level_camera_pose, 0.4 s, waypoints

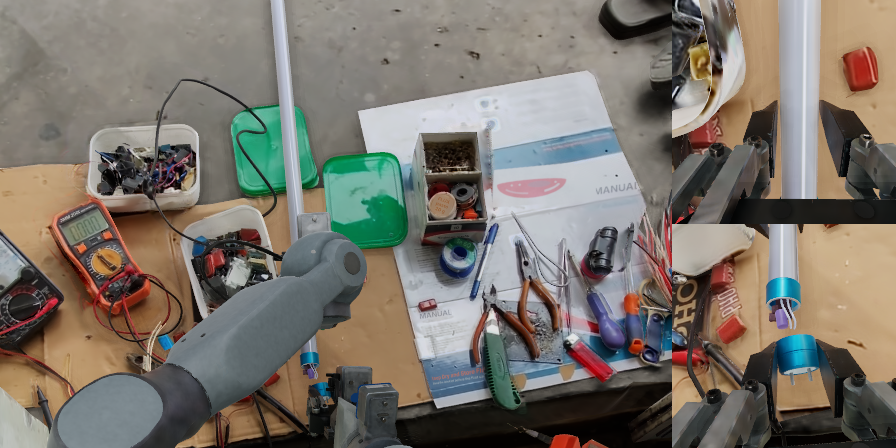R -21 1261 400, -30 73 62, 95 27 14, 27. L -45 1271 518, -10 97 22, 99 8 9, 29. Camera 1304, 0 89 46, 100 0 0
R495815350470573562595527514027 L489818380490597522599508509029

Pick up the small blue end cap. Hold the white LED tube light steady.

R492816351471573562595530509000 L489818380490597522599508510000
